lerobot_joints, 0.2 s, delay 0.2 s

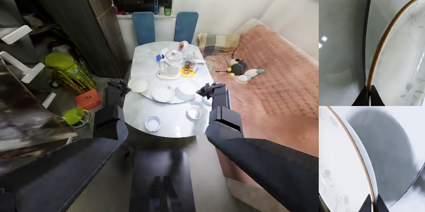R joints -30 6 -24 -53 -40 -11 70, 660 -279 80, 49 50 -72, -51 -50 -70, 4. L joints 31 -2 22 54 39 15 -61, 686 256 84, 56 -41 -72, 52 -50 69, 2. Torso joints 0. Base. Camera 218 25 636, 50 0 -87, -1 -100 0
{"right_j1.pos": -30.0, "right_j2.pos": 5.7, "right_j3.pos": -24.1, "right_j4.pos": -53.2, "right_j5.pos": -40.3, "right_j6.pos": -11.0, "right_j7.pos": 69.8, "right_grip.pos": 4, "left_j1.pos": 31.0, "left_j2.pos": -2.5, "left_j3.pos": 21.6, "left_j4.pos": 54.0, "left_j5.pos": 39.2, "left_j6.pos": 14.6, "left_j7.pos": -61.0, "left_grip.pos": 2, "t1.pos": 0.0, "forward.pos": 0.0, "left.pos": 0.0, "turn_left.pos": 0.0}

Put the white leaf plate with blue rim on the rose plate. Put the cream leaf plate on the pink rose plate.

{"right_j1.pos": -30.0, "right_j2.pos": 5.7, "right_j3.pos": -24.2, "right_j4.pos": -53.2, "right_j5.pos": -40.3, "right_j6.pos": -11.0, "right_j7.pos": 69.8, "right_grip.pos": 0, "left_j1.pos": 31.0, "left_j2.pos": -0.6, "left_j3.pos": 18.6, "left_j4.pos": 54.1, "left_j5.pos": 38.5, "left_j6.pos": 12.1, "left_j7.pos": -63.6, "left_grip.pos": 0, "t1.pos": 0.0, "forward.pos": 0.0, "left.pos": 0.0, "turn_left.pos": 0.0}
